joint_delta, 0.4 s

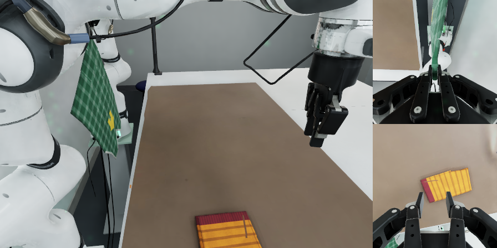R joints -25 5 24 -86 -3 90 16, 581 -418 340, 0 0 -100, -27 -96 0, 40. L joints -35 -6 -50 -73 -2 40 4, 32 72 474, -4 50 -87, -100 -8 0, 12. Camera 297 -800 595, 7 87 -49, 100 -8 0

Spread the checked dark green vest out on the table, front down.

R500500500500500500500501 L500500500500500500500488
